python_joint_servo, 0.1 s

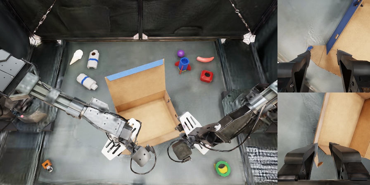R joints 36 -5 39 -34 48 18, -111 -156 101, 23 39 -89, 73 54 42, 22. L joints -21 21 -1 0 70 18, -155 61 103, 0 1 -100, 76 -65 -1, 48. Camera -295 -15 828, 43 2 -90, 1 -100 -2
right.servo_j([0.622, -0.080, 0.677, -0.593, 0.835, 0.317])
right.gripper.move(0.022)
left.servo_j([-0.365, 0.367, -0.014, 0.003, 1.218, 0.319])
left.gripper.move(0.048)

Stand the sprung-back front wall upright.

right.servo_j([0.646, -0.093, 0.702, -0.623, 0.792, 0.523])
right.gripper.move(0.025)
left.gripper.move(0.049)
